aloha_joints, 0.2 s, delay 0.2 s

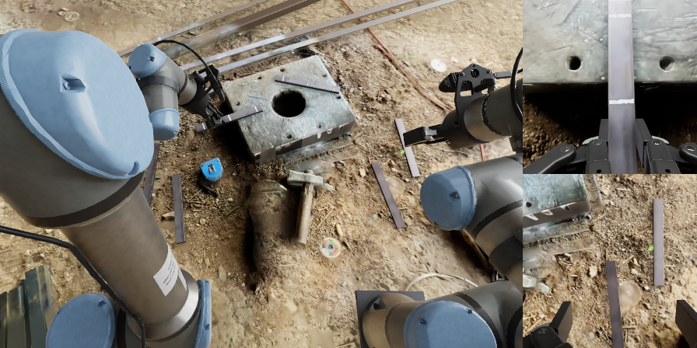R joints -76 -66 -137 -48 86 5, 392 -356 261, 32 1 -95, 13 -99 3, 88. L joints -81 -114 -120 -30 66 74, 556 144 88, 16 -39 -91, -92 -38 0, 25. Camera 56 11 831, 40 0 -92, 2 -100 1
[-1.419, -1.981, -2.101, -0.518, 1.149, 1.291, 0.28, -1.328, -1.156, -2.388, -0.846, 1.508, 0.091, 1.00]

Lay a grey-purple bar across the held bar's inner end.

[-1.419, -1.981, -2.101, -0.518, 1.149, 1.291, 0.00, -1.367, -1.319, -2.679, -0.514, 1.574, -0.017, 1.00]
